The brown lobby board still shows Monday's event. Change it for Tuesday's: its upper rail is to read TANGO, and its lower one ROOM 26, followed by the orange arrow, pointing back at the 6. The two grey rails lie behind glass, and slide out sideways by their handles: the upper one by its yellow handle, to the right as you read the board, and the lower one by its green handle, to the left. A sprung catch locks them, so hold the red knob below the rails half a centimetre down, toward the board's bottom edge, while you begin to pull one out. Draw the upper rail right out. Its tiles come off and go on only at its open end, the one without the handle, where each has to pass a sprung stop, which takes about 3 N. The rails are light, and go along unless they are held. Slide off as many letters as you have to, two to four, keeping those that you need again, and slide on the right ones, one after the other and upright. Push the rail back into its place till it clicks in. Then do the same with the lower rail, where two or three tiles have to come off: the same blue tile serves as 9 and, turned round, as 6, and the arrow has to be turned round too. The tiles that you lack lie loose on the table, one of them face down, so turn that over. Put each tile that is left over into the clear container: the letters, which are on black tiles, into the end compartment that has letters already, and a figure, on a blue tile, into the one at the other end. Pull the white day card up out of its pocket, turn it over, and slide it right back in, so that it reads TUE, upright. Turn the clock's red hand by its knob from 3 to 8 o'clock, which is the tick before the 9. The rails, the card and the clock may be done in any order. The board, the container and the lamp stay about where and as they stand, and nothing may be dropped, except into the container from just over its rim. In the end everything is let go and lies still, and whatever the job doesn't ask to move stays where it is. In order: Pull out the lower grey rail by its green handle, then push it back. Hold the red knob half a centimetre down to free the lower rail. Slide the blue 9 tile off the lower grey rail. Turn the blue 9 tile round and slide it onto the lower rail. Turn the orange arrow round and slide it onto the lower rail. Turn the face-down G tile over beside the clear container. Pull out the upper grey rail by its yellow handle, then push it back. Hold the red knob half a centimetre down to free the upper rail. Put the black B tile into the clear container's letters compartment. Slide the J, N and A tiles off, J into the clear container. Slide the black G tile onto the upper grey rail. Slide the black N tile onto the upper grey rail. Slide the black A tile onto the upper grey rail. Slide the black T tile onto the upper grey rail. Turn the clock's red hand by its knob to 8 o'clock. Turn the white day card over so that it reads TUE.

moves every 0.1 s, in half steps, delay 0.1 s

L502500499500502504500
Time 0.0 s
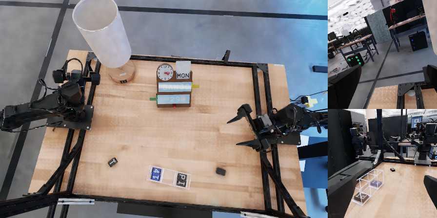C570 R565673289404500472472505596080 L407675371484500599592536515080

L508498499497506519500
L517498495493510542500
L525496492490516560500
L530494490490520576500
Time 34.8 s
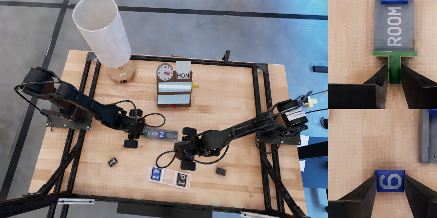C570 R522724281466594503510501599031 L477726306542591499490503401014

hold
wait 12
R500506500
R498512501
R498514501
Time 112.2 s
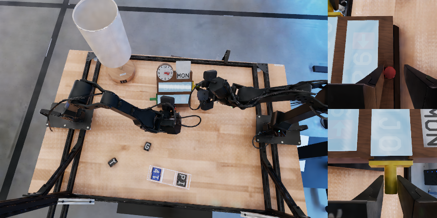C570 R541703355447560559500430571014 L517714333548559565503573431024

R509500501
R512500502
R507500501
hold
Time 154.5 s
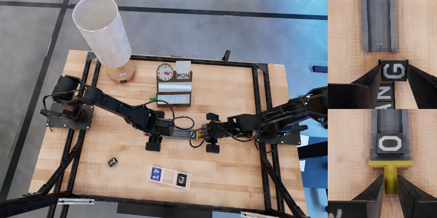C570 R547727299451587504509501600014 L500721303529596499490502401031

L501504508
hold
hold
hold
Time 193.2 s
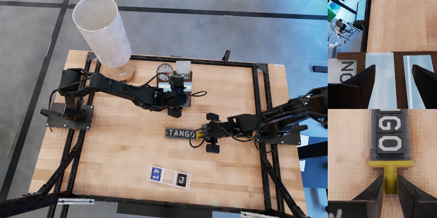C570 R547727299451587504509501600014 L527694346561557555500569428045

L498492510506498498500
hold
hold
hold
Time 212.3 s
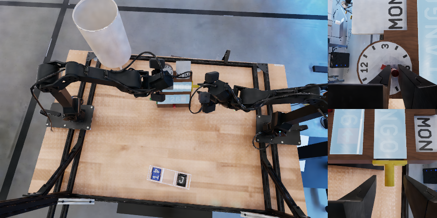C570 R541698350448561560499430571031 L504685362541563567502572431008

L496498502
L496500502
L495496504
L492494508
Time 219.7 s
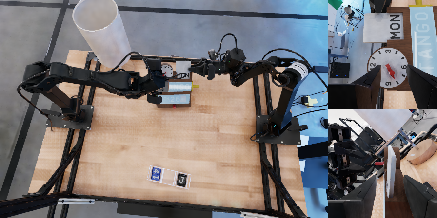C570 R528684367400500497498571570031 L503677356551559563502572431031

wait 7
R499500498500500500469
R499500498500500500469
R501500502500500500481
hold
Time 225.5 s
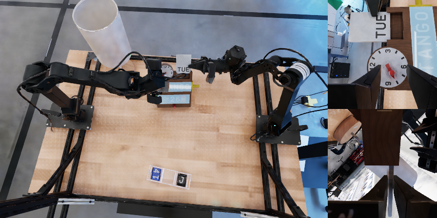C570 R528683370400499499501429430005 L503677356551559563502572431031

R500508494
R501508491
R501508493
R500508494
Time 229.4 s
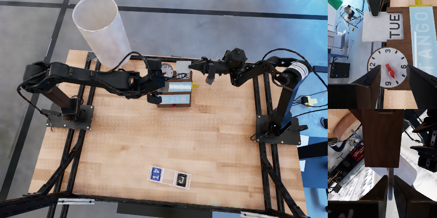C570 R528683370400497502501430429005 L503677356551559563502572431031

R499510492
R499510492
R499510492
R499510492
R499510492
R499510492
R499510492
R499510492
R499510492
R499510492
R499510492
R499510492
R499510492
R499510492
R499510492
R499510492
R499510492498498496519
R499510492498498496519
R499506492500496500514
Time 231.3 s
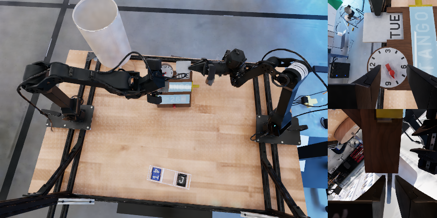C570 R528685369400499500501429430015 L503677356551559563502572431031

hold
hold
hold
hold
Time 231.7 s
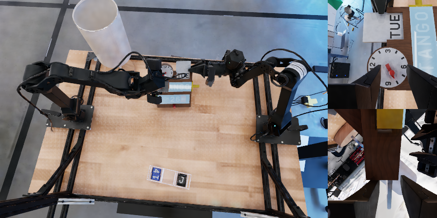C570 R528686368400499499501429430023 L503677356551559563502572431031

R506490508
R511484517
R511486515
R505494507
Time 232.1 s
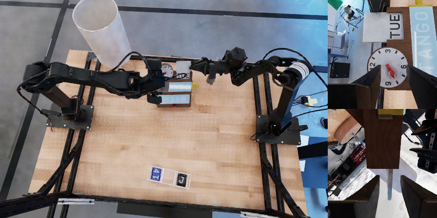C570 R529684370400499499501429429023 L503677356551559563502572431031

hold
hold
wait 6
L484484493
L449454482
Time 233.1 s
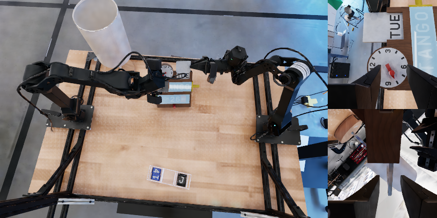C570 R530683371400499499501429430023 L503677355551559563502572431031

L421434472
L428444478
L463476489
L490496498
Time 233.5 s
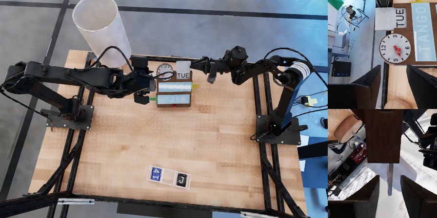C570 R530683371400499499501429430023 L491666351552559563502572431031

hold
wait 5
R536486503
R601468497499500498500
R616466493
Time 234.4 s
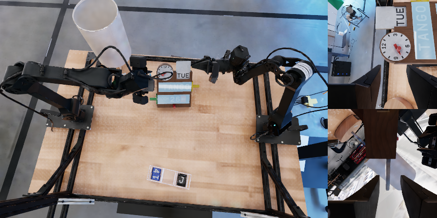C570 R535681371400499499501429430023 L490666351551559563502572431031

R564482493
R513494495
hold
hold
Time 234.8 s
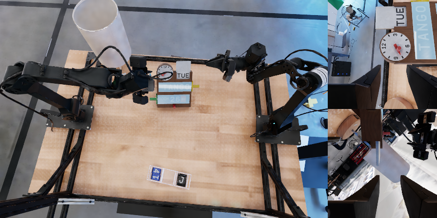C570 R546678370400499499502429430023 L490666351551559563502572431031

hold
hold
hold
hold
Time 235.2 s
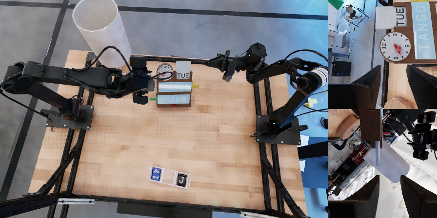C570 R546677370400499499502429430023 L490666351551559563502572431031

hold
hold
hold
hold
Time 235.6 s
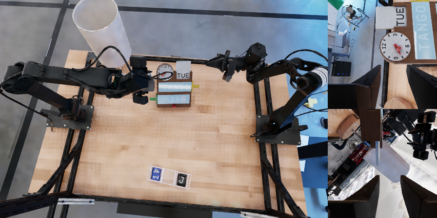C570 R546677370400499499502429430023 L490666351551559563502572431031

hold
hold
hold
hold
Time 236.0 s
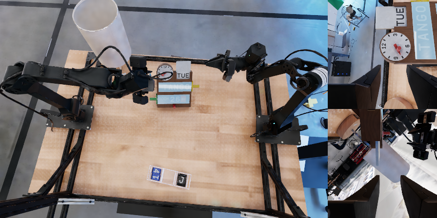C570 R546677370400499499502429430023 L490666351551559563502572431031

done
